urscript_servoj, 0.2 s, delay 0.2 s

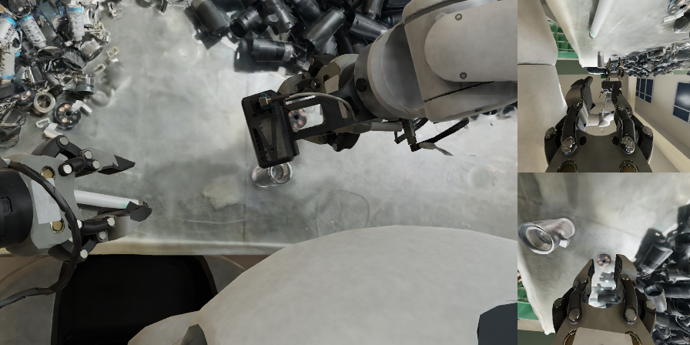R joints 35 -69 -53 -122 -10 -10 33, 266 -83 16, -4 17 -98, 97 25 0, 36. L joints 6 9 32 -142 -126 23 -2, 179 126 106, 14 -83 -54, 98 17 0, 29. Camera 133 214 715, 9 -33 -94, -4 -94 33
servoj([0.6037, -1.1991, -0.9266, -2.1226, -0.1784, -0.1803, 0.5755]) # right
rq_move(180) # right
servoj([0.1075, 0.1498, 0.5666, -2.4724, -2.1947, 0.4026, -0.0326]) # left
rq_move(193) # left

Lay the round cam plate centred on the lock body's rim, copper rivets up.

servoj([0.5999, -1.2034, -0.9268, -2.1218, -0.1801, -0.1760, 0.5757]) # right
rq_move(222) # right
rq_move(190) # left
